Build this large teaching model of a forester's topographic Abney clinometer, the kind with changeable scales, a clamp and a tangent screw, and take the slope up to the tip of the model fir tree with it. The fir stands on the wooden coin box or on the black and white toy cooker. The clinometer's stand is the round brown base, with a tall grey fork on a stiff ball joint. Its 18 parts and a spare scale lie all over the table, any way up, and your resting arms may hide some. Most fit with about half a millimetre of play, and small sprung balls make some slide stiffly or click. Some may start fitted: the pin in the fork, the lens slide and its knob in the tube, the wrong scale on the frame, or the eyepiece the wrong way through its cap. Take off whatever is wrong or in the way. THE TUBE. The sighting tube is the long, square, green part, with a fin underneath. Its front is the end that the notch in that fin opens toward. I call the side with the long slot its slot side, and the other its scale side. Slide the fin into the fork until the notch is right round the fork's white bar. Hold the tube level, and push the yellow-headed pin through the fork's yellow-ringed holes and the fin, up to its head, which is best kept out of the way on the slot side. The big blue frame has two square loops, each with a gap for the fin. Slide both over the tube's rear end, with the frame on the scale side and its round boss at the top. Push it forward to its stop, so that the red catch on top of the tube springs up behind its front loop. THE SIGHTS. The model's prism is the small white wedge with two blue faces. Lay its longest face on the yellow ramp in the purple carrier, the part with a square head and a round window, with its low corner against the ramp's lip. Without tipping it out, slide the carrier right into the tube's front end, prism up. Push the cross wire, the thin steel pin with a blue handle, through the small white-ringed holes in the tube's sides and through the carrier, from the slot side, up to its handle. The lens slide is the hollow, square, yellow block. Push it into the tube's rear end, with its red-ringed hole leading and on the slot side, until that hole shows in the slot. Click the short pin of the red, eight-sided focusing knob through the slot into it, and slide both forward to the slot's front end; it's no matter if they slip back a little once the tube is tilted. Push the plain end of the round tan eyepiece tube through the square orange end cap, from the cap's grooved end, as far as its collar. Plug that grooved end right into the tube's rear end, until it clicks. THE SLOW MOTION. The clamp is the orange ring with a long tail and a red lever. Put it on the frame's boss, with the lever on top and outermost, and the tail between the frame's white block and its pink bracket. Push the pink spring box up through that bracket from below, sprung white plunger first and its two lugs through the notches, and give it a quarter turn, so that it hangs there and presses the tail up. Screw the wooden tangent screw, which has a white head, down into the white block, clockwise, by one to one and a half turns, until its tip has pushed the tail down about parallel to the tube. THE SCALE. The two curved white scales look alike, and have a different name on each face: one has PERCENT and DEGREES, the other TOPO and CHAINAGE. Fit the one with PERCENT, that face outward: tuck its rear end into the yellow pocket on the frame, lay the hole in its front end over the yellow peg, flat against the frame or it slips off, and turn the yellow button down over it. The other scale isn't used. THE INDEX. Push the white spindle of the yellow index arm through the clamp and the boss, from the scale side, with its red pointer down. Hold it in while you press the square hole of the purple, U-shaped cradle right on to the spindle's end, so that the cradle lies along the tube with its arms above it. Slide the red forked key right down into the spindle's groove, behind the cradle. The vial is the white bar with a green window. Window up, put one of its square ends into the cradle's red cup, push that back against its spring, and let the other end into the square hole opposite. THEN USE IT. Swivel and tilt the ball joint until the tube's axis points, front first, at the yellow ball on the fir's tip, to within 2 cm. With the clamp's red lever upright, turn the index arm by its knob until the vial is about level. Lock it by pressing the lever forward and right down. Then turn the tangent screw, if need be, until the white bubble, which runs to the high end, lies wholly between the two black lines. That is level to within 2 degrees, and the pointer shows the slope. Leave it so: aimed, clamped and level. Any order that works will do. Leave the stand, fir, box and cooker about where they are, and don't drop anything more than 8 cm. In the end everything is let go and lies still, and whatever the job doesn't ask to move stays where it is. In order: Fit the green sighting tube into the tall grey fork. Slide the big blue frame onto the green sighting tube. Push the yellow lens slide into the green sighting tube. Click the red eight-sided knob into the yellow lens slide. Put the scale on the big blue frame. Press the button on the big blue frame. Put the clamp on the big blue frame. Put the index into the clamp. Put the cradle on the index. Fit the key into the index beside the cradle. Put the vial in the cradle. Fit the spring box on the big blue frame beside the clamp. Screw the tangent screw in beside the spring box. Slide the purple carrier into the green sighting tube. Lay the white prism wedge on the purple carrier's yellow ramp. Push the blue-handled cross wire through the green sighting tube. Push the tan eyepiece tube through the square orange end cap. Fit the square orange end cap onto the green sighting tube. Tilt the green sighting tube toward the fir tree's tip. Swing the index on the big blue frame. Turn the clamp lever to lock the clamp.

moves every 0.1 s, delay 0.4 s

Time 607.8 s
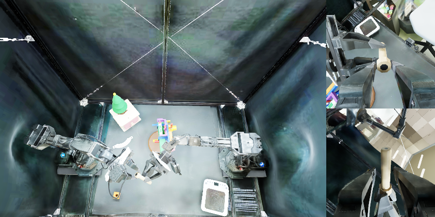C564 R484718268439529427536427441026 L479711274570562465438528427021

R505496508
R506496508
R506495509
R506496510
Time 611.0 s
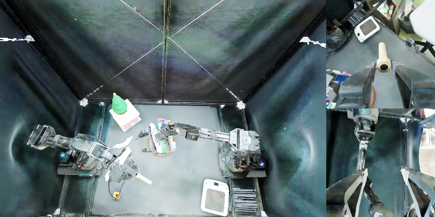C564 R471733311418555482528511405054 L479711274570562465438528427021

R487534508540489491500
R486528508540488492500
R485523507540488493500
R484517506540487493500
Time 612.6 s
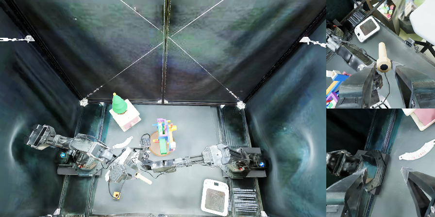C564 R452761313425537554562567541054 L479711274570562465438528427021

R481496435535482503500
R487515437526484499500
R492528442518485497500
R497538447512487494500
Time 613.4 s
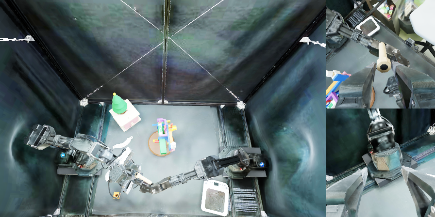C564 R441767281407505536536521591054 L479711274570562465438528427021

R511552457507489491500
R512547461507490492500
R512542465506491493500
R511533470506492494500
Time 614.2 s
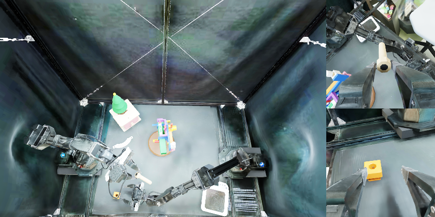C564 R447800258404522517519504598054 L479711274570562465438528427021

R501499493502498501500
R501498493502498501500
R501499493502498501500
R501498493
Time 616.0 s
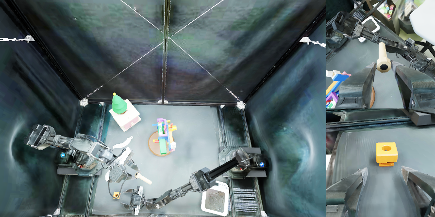C564 R444808253404525513514500599054 L479711274570562465438528427021

R489495504
R489495505
R491493505
R494494504
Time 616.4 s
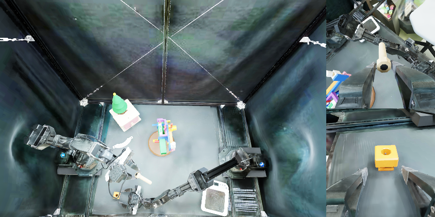C564 R441809254404525513514500599054 L479711274570562465438528427021

R495493504
R495493504
R496494503500500501493
R498497502500500501493
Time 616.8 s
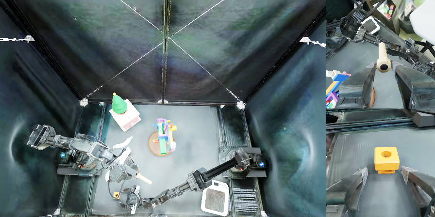C564 R440809254404525514514500599054 L479711274570562465438528427021

hold
hold
R500499498
hold
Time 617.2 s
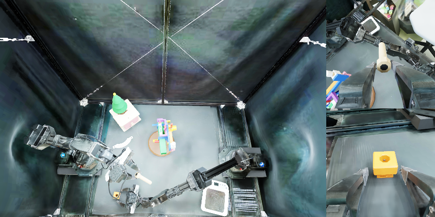C564 R438808255404524514514500599048 L479711274570562465438528427021

R500500500500500500487
R500499500500500500487
R500500499500500500493
hold
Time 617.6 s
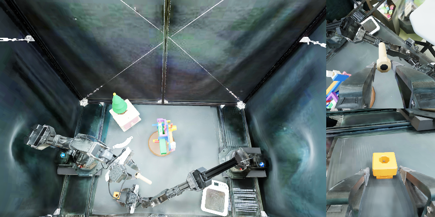C564 R438807255404524514514500599048 L479711274570562465438528427021

hold
hold
R500500499500500500465
R501500498500500500465
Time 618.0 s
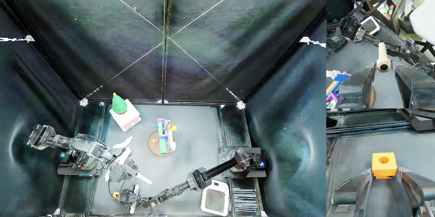C564 R438807255404524514514500599036 L479711274570562465438528427021

R501500499500500500466
hold
hold
hold
hold
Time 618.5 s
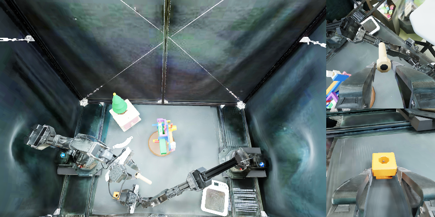C564 R438807255404524514515500599035 L479711274570562465438528427021

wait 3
R500491500 L501514503500499506490
R500479500 L502527507500499512490
R503472502510499499490 L502540512500499518490
R504464504520499499490 L501547515499499521490
R507464505529499498490 L498549515498499523490
R509468503532499497490 L494549514497499523490
R511472502533499495490 L491547513495500523490
R512474504533499494490 L489544512494501523490
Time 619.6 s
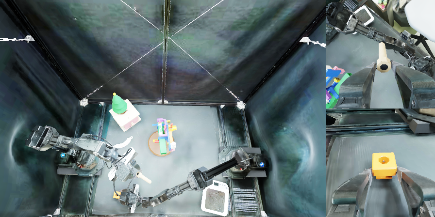C564 R439804257404525516513486598035 L480722277559573465435517426021

R512475505532500493490 L488539511492501523490
R512474507532500493490 L486536511491501522490
R513474506532500492490 L484531510490501521490
R514474505532500492490 L484528509488501521490
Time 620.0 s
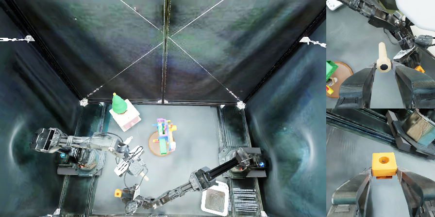C564 R443797259406522525508444582035 L478737282537584461433495426021

R514475505531501491490 L483524508486501520490
R514475505531501490490 L483521508485501519490
R515475506531501489490 L484516508484500517490
R516476505531501488490 L484513507483500516490
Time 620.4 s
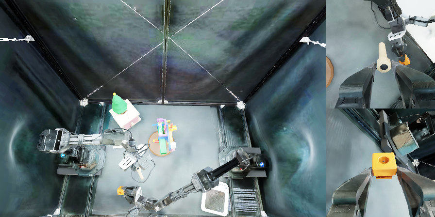C564 R448792262408520534499413550035 L473748285515586451437470428021

R516477506530501488490 L488508504488501511490
R517477506530501487490 L492503501494501505490
R517476505530502486490 L494500498497501502490
R517477505529502486490 L495500497
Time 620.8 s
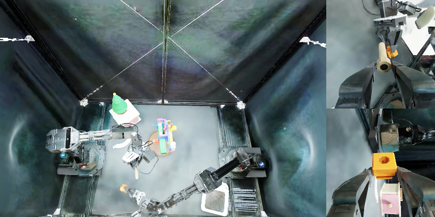C564 R453787264411518542484402508035 L469755288498577436446446436021

R518478505529502485490 L495500497
R519479505529502484490 L496501498
R517480504526502485490 L496500498
R516481503523502486490 L498500499
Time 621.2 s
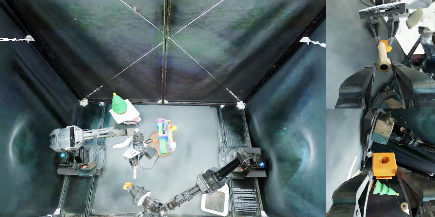C564 R458782266415515550466411469036 L468755289496574433448441438021

R510486502513501492490
R505489500504500498490
R502492499
R500492499
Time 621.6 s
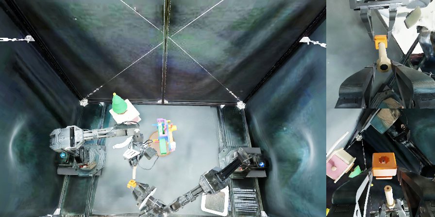C564 R464778268419513557449437442036 L467756289494573432449439439021

R500493499
R500494499
R500494499
R500496499
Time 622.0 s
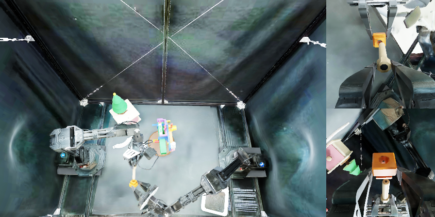C564 R465777269420513558447441440036 L467756289494573432449439440021

hold
hold
hold
L501502497502503502490
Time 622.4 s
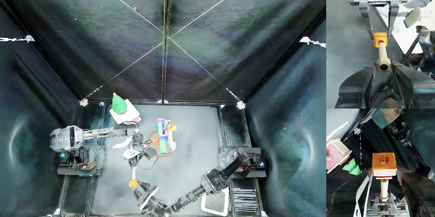C564 R465775268420512558447440440036 L467756289494573432449439440021

L503504494505505505490
L505505491506507507490
L508506489507508507490
L507505492505506505490
L505505494503503502490
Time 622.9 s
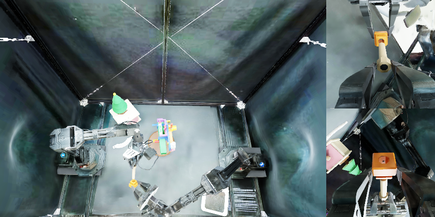C564 R465775268419512558447440440036 L467756288491574433449439439021

L504503496
L504503497
L504503496
L504502496
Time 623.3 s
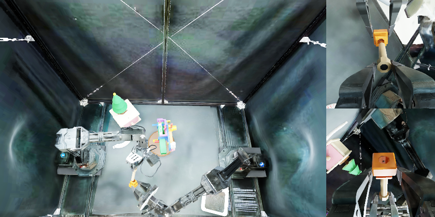C564 R465775268419512558447440440036 L468758285481576438448439440021

L504502496
L505502497500499500490
L503502497499498499490
L502502498498498498490
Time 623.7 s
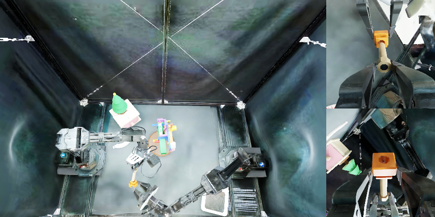C564 R465775268419512558447440440036 L468758285482577439448440440021

L499503499498497498490
L498503500498496497490
L497502502497495496490
L496501503497496495490
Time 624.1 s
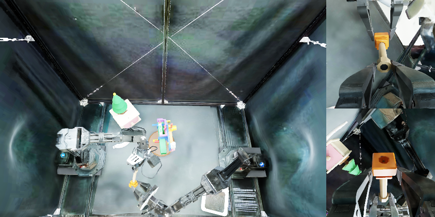C564 R465775268419512558448440440036 L469759284483576437448439440021

L497502501497496496490
L498503500498497497490
L499504499498497498490
L498504499499497498490
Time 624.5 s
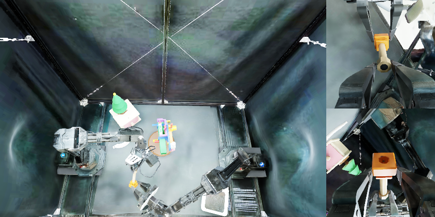C564 R465775268419512558448440440036 L467760284489575434448439440021

L499503500
hold
hold
hold
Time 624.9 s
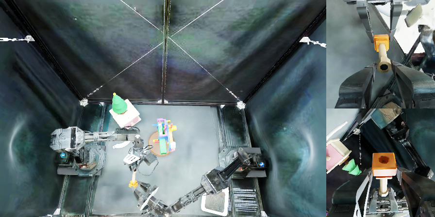C564 R465775268419512558448440440036 L467761283493573432448439440021

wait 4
L499505496
L499510492
L498513487
L498514485
L499514485
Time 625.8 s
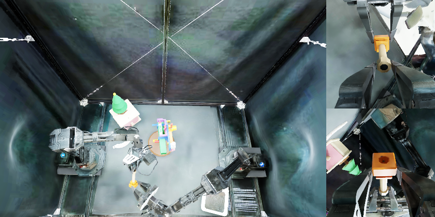C564 R465775268419512558447440440036 L466762283494573432448440439021

L499515485
L498514485
L498514487
L499512489
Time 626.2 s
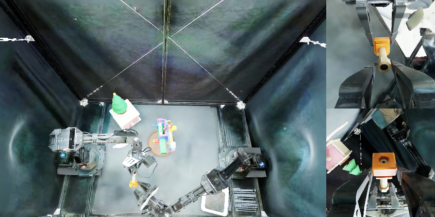C564 R465775268419513558447440440036 L466766280495573432449440439021

L499509491
L499509492
L498509491
L498510491
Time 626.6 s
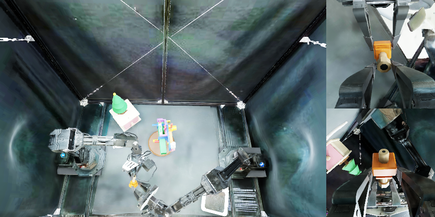C564 R465775268419512558447440440036 L466769276496573432448440439021

L499510490
L499509492
L498507494
L498505495
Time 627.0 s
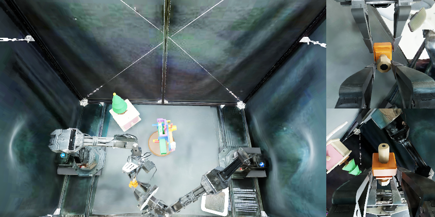C564 R465775268419512558448440440036 L466771275496573432448441438021

L498505496
L499504496
L498505496
L498504496
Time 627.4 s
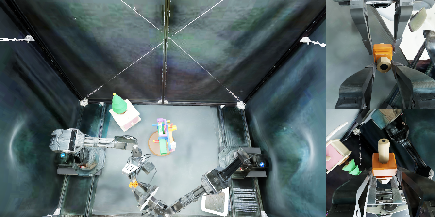C564 R465775268419513558448440440036 L466772274496573432448440439021

L499502498
hold
hold
hold
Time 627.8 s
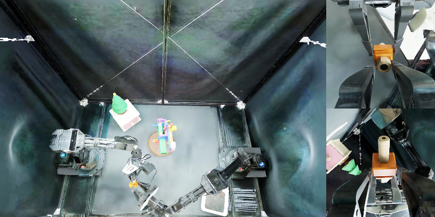C564 R465775268419512558448440440036 L466773273495573432448440439021

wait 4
R511497493 L500500500499500501518
R522495484 L499501499499501501518
R534488482495504506490 L500492507500500500514
R541487481489506512490 L502483515
R535486490483509519490 L511473520500500495500
R526487502479511523490 L521465523500500490500
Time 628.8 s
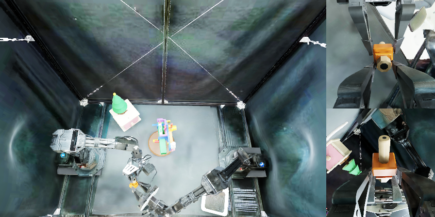C564 R468774267420511559447440440036 L465774273493573432449439439036

R519487512478511525490 L531462519499503484512
R516487515478511526490 L538461515498505479512
R515486514479511528490 L541463512498506477507
R515486513479510529490 L542464511497506478500
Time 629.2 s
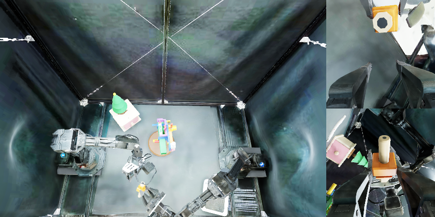C564 R479766263424505565460418459036 L466769276492573433446440441038

R515486511480509530490 L540463511498506478500
R515485511480509531490 L539462511498506477500
R516485510481509532490 L537462511499506477500
R516485510482508532490 L536461512499506478500
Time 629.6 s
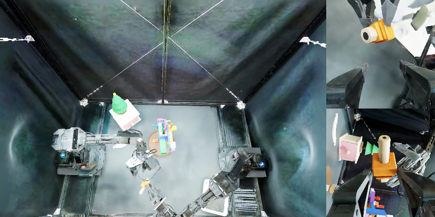C564 R485759268433498574490401488036 L478759279502573432427454449050

R517485510483508533490 L534459512499506477500
R517485509483507533490 L532460513500506477500
R517486508484506534490 L530459513500506477500
R517487508485506534490 L529458513501506478500
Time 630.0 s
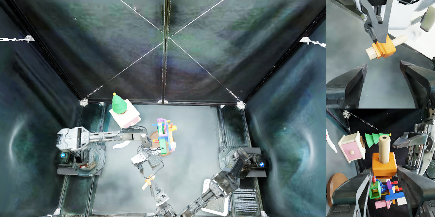C564 R490753273443491582531405511036 L490748281513570430413474458050

R518488507487506535490 L525460512501505479500
R518488507488506535490 L522463511501504481500
R520486505489505535490 L514473510500501488500
R522484503489504535490 L508481509499499493500
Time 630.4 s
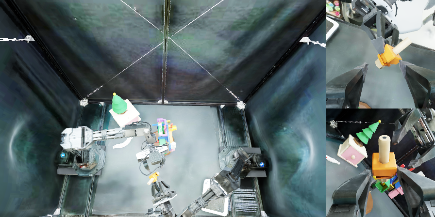C564 R497747276455486588569432524036 L500738283522567429405498468050

R521483499493501524490 L504486507499498496500
R519483494496498512490 L503487507499497497500
R512492493499497503490 L503487507499497497500
R506501493 L503488507499497497500
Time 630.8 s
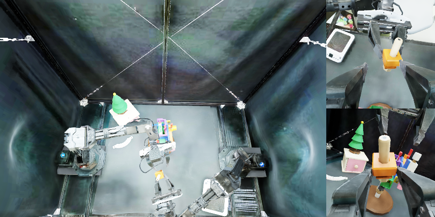C564 R504741278469482593593475526036 L504731284527564428404511474050

R501507496 L502490506499498497500
R500508497501499497490 L500493503
R500507498 L500494501
R500506499 L499495500
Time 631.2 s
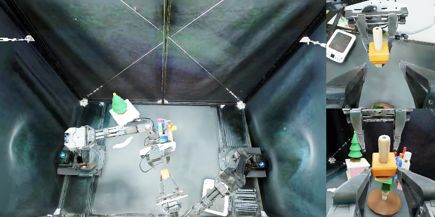C564 R509735277470482594595488528036 L505730285528564429405512473050

R499505498 L499497500
R500503498 L499498500
R499503498
R499502500
